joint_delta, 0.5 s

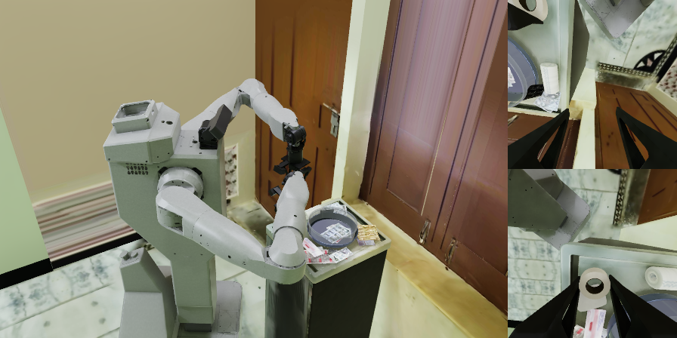R joints -88 -38 94 122 -14 -43 75, 377 23 42, -12 16 -98, 77 64 1, 44. L joints 101 64 -94 -129 3 18 92, 417 194 127, 5 4 -100, -69 72 -1, 73. Torso joints -502. Base. Head -6 47. Camera 306 -1476 1309, -3 82 -56, 100 4 0

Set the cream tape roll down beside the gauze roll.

R525500497498517501501495 L500500500500500500500499 B500500500 E500501
